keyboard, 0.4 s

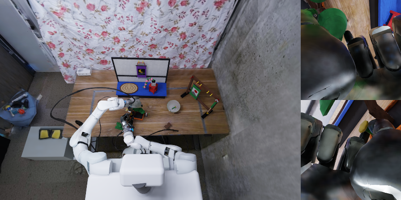R -148 1324 575, 53 31 79, 84 -3 -55, 4, tips 5 -165 233, 5 -176 235, 9 -149 145, 31 -152 139, 49 -153 126. L -109 1215 589, -15 97 21, 82 0 57, 52, tips -37 142 229, -38 208 227, -17 158 128, 3 162 122, 21 171 111. Camera 1379, 1 88 48, 100 -1 0

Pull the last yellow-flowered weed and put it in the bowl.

R> r8 x4 L> x16
